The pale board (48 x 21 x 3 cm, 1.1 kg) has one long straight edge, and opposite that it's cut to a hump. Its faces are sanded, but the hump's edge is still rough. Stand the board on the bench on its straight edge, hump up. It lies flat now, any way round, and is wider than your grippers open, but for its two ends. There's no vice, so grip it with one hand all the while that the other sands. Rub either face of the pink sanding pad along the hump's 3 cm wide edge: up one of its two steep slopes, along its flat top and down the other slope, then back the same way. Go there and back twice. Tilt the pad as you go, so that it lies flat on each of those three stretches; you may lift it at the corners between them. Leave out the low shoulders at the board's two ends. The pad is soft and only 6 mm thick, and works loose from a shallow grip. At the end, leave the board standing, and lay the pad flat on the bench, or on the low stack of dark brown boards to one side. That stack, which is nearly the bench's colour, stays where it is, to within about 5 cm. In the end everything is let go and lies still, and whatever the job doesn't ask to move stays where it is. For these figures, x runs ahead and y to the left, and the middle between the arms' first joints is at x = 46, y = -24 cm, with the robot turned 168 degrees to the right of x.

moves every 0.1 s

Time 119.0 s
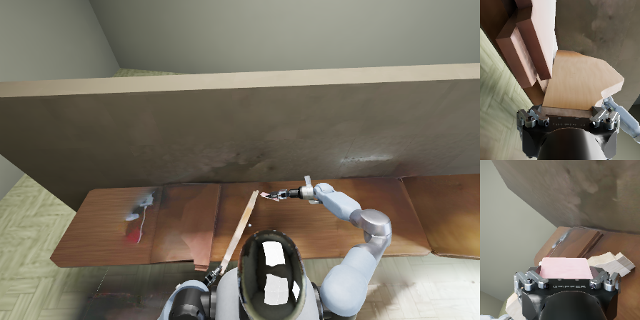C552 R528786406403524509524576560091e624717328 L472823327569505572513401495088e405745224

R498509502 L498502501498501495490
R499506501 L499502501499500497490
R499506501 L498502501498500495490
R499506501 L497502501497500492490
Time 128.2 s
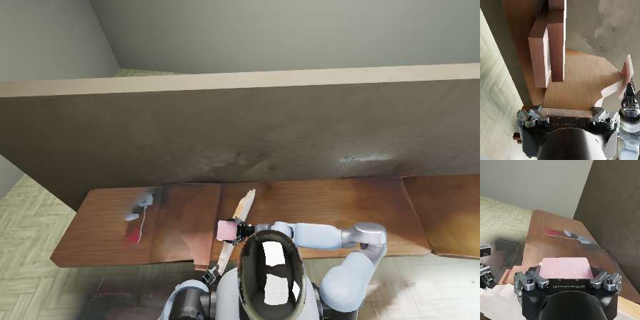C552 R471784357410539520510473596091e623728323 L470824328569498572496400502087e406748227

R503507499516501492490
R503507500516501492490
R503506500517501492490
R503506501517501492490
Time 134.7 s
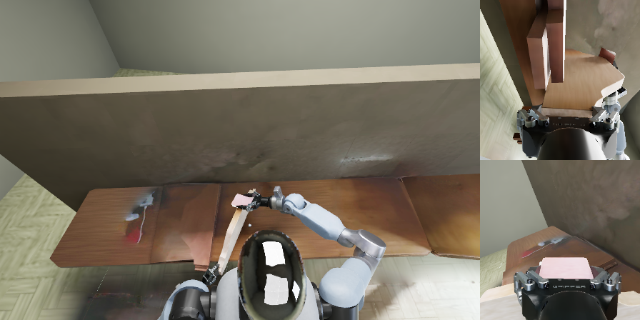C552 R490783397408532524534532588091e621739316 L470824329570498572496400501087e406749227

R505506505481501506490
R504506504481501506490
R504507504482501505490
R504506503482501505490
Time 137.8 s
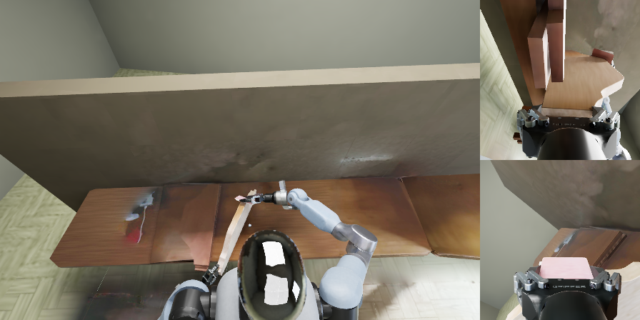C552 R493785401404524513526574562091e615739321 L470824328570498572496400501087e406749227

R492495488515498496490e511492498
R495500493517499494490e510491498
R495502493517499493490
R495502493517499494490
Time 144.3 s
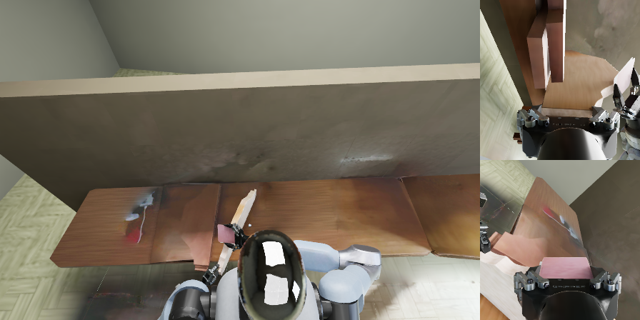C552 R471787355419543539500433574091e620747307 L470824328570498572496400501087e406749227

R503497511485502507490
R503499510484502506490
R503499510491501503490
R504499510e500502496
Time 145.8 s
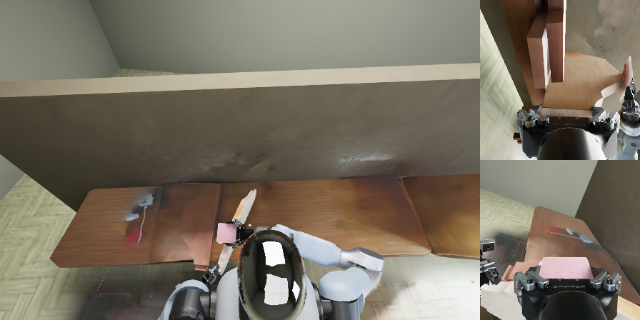C552 R470785354411540520509472596091e621749304 L470824328570498572496400501087e406749227

R503500508484502506490
R504499508484501505490
R504498508483501505490
R508499520491504503490e497507494
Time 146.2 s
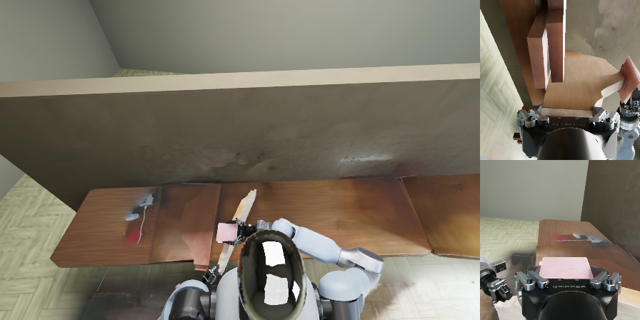C552 R471784354407536511510495599091e620750303 L470824328570498572496400501087e406749227

R512501531498506501490e498505494
R515502535500507500490
R516502536501507499490
R516502536501506499490
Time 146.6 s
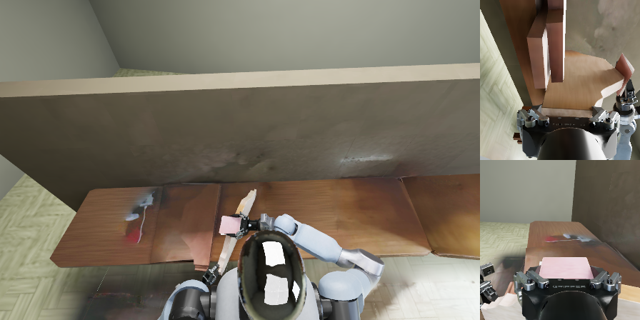C552 R475783364408534517517497599091e619751302 L470824328570498572496400501087e406749227

R517502537501507499490
R517503537501507499490
R517504536501507499490e498503498
R519504538500507499490e497503498
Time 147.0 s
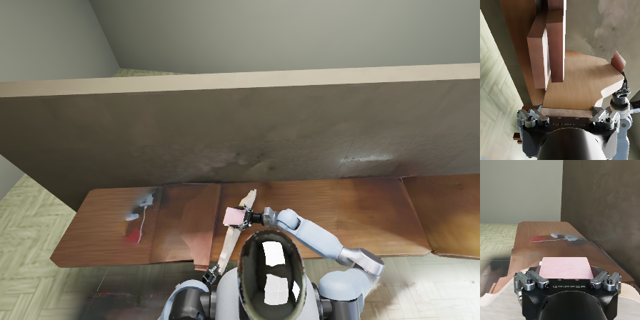C552 R479783375409534523523496597091e619751302 L470824328570498572496400501087e406749227

R518505535500507499490
R518505536500507499490
R517505536500507499490
R518505536501507499490
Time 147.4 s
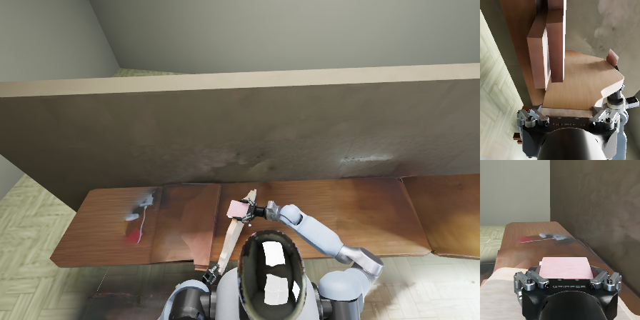C552 R485783387410533529530497595091e618752303 L470824328570498572496400501087e406749227

R518504535501507499490
R518505535498507499490
R518506535496507500490
R513507524490504502490e491506502
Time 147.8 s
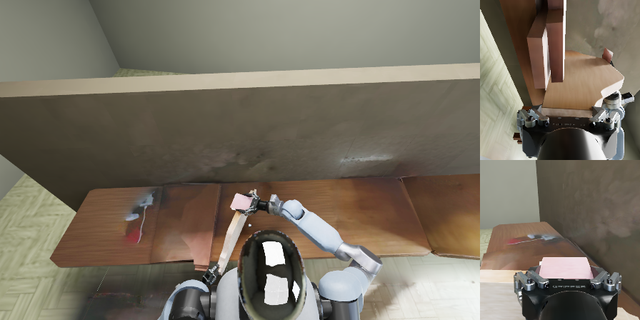C552 R489783396412534533536503593091e617752305 L470824328570498572496400501087e406749227

R509508512484502505490e489508501
R507507508482502506490
R506507506482502505490
R505507506482502505490
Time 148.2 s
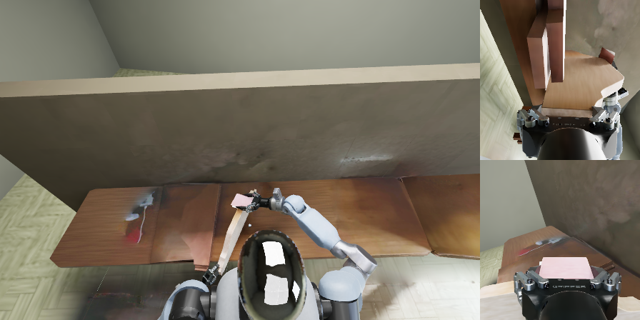C552 R490783397408532525535529589091e613754306 L470824328570498572496400501087e406749227

R505507505482501505490
R505507504481501505490
R505507504481501505490
R504506504481501505490e498495510
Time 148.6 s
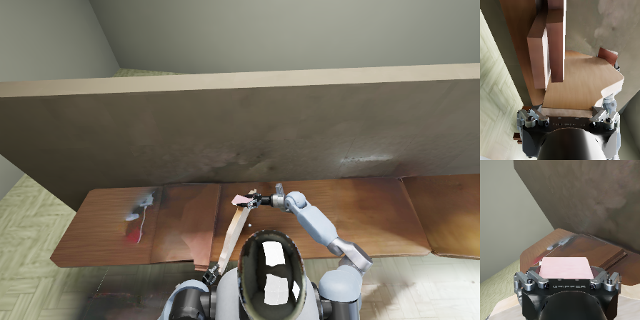C552 R490783397405527517530556578091e610755309 L470824328570498572496400501087e406749227

R504506503481501505490e499492512
R504507503482500505490
R503506502482500505490
R505516509489500502490
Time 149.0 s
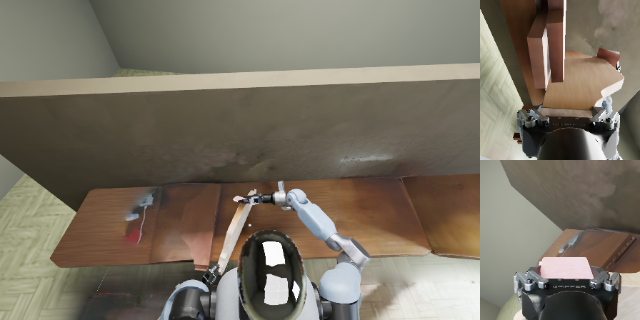C552 R491782399403521511523575562091e608753313 L470824328570498572496400501087e406749227

R507526515497500499490e497489518
R509532519e496486520
R510533518
R509533519
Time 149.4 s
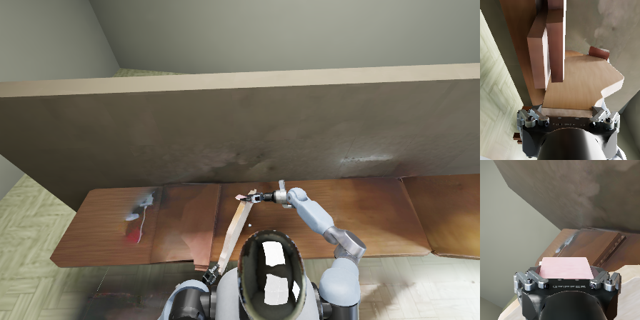C552 R493789405403520510522576561091e606750320 L470824328570498572496400501087e406749227

R508532518
R509530517
R509528515e486493515
R510515515e493490514
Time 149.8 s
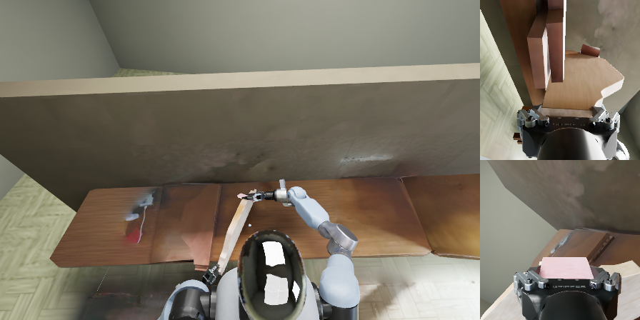C552 R496798412403520510522576561091e599748326 L470824328570498572496400501087e406749227

R511503514
R512495511
R512491509
R511491507
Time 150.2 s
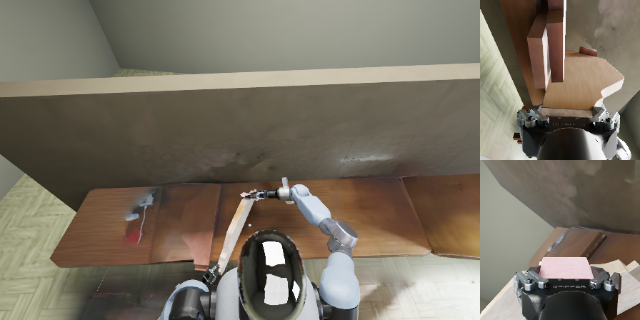C552 R501799414403523510524576560091e600745328 L470824328570498572496400501087e406749227

R509492505
R506492505
R505492505e506491504
R505492506e506491505
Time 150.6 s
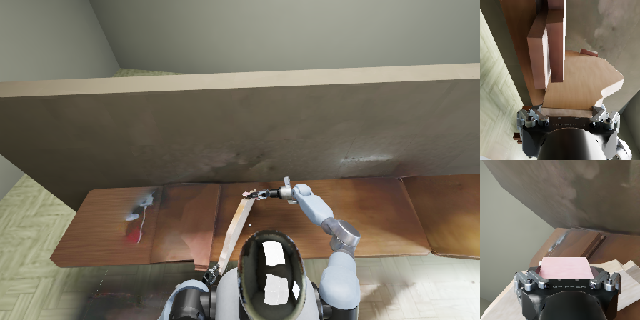C552 R503797414403523510524576560091e602744328 L470824328570498572496400501087e406749227

R507494505
R505493505
R503493505
R500494504
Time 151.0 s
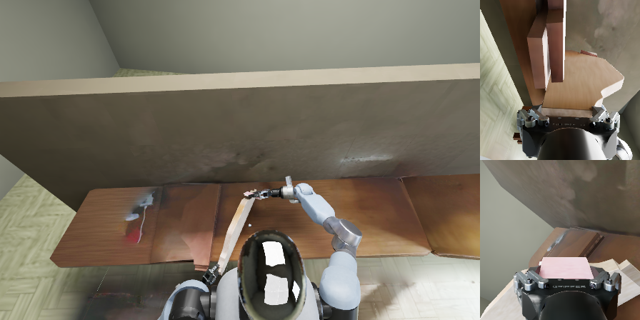C552 R505797414403523510524576560091e603742329 L470824328570498572496400501087e406749227

R500494504
R500495504
R500495504
R499495504
R499496504
R500497503
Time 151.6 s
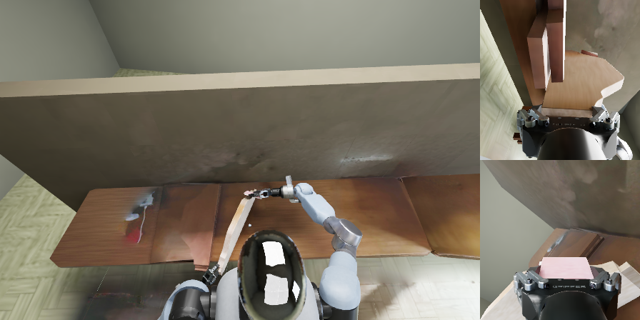C552 R505796415403523510524576560091e603742329 L470824328570498572496400501087e406749227

R500498501
hold
hold
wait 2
R513497495
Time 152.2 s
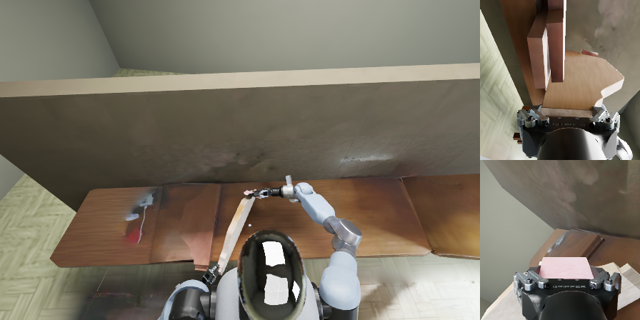C552 R506795415403522510524576561091e604742328 L470824328570498572496400501087e406749227

R525493490
R533495485503501499490
R529496480506500498490
R526497477507499497490
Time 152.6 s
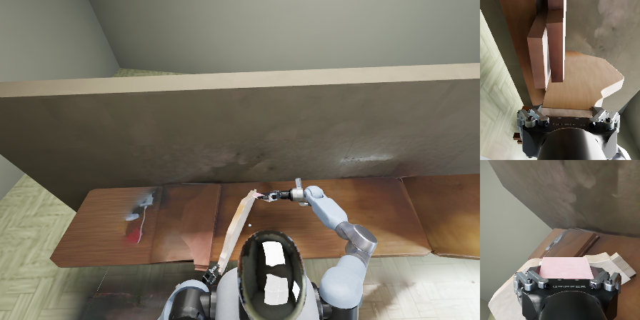C552 R519794409404524513527572565091e616740320 L470824328570498572496400501087e406749227

R521503477512499495490
R517510476517499494490
R508517474517499494490
R503519477516499493490
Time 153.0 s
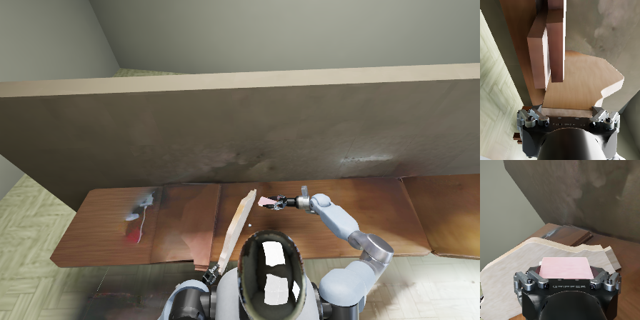C552 R526799402407530520533551579091e626738310 L470824328570498572496400501087e406749227

R497522479517499493490
R495525481517499493490
R492531480516499493490
R491532482517499494490
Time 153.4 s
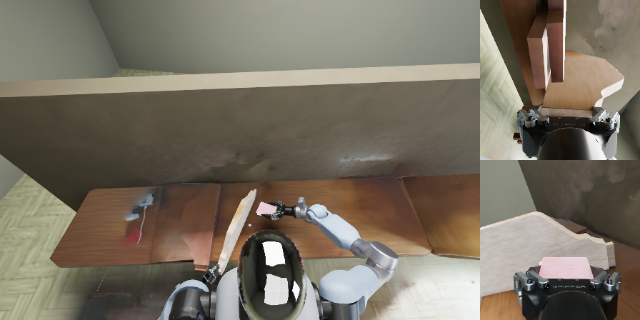C552 R524809396410534528538525589091e628740304 L470824328570498572496400501087e406749227

R489534483515499494490
R489536486513499494490
R490527489510499496490e492516492
R495526493505500498490e490516493
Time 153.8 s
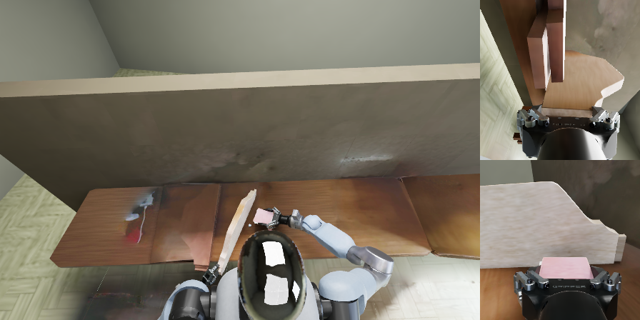C552 R520821392413536533538506592091e626745301 L470824328570498572496400501087e406749227

R497524497503501499490
R498524498503500498490
R498520497
R499517498501500499490
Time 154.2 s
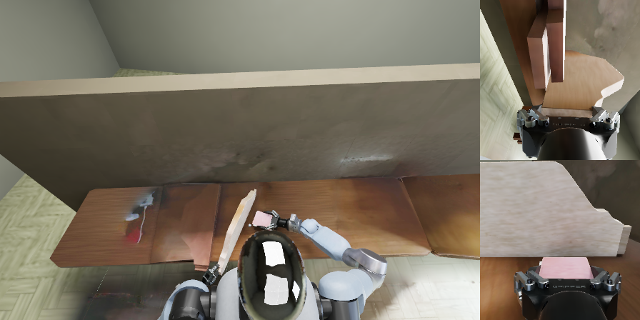C552 R519829391413535535538502592091e622749301 L470824328570498572496400501087e406749227

R499514498502500499490
R499512497
R499507497
R500506498
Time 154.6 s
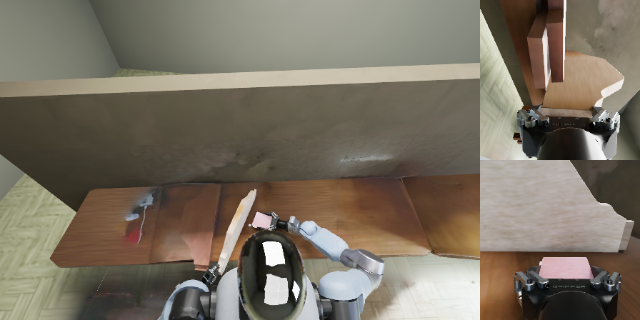C552 R519832391414535536538500592091e620751301 L470824328570498572496400501087e406749227

R500507499
R500508498
R499507498
R499506498
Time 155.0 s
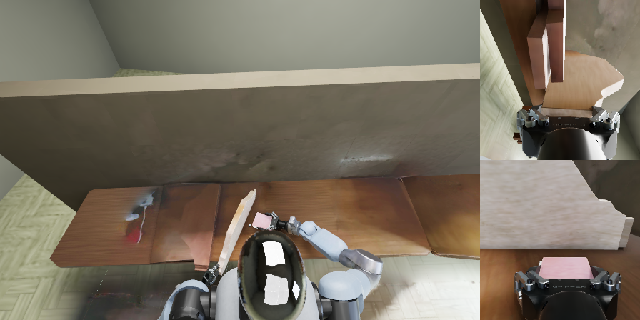C552 R519834391414535536538500592091e619751301 L470824328570498572496400501087e406749227

R499506498
R500505498
R500504497
R499502497
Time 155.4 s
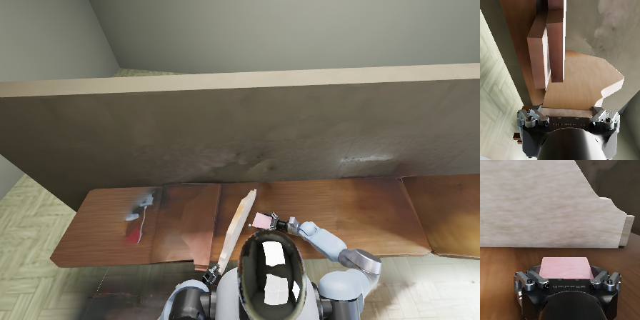C552 R519835391414536536538500592091e619752302 L470824328570498572496400501087e406749227

R499502498
R499502498
R499501498
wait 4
R500501499500500500514 L499500500500500500517
R500501500500500500513 L499500500500500500517
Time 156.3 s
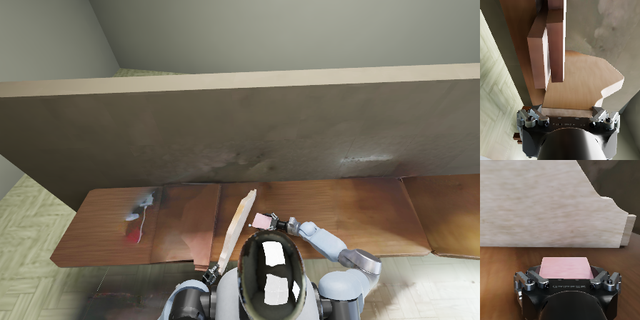C552 R519835391414536536538500592095e619752302 L470824328570499572496400502093e406749227

R500501500500500499512 L500500500500500500515
L501497501500500499505
L501497501
L501497501
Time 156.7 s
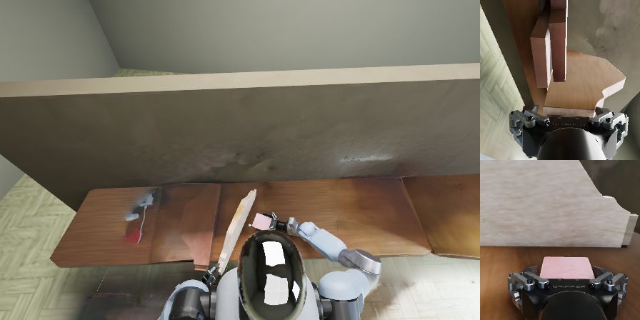C552 R518836390414536535538500593103e619752301 L470824328570499572496400502103e406748227

L500498501
R503489500 L495499494
R504479499 L491500487
R508470498 L487501480
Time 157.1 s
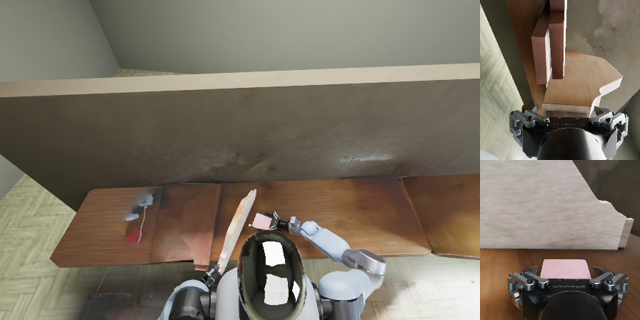C552 R520833390414537535538500592103e622750301 L469824326570498572495400502103e405747226

R508467496 L486501479
R508471496 L487502481
R503481497 L492502489
R503486496e507497492 L493501491
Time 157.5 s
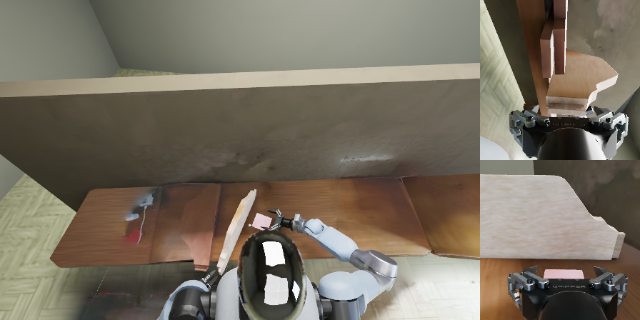C552 R524822389414537536538499592103e628744298 L464824319570499572496400503103e404744224

R505487496e507497491 L493499491
R506488497 L493501490
R504490497 L495501492
R503492497 L495501493
